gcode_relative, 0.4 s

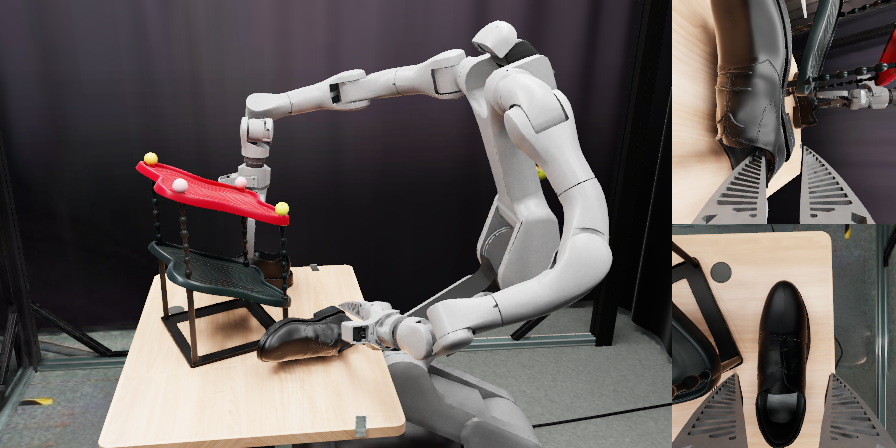R 580 -289 121, 9 0 -100, -1 -100 0, 114. L 352 97 86, 40 -87 -30, -1 -33 94, 46. Camera 504 1446 816, -9 -94 -34, -100 10 0

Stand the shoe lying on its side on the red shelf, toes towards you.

T1 G91 G1 X5.1 Y3.6 Z-46.2 A0.0 B-0.1 C0.1 S114.3
T2 G91 G1 X5.1 Y-10.0 Z-3.6 A0.1 B-0.1 C0.1 S47.1
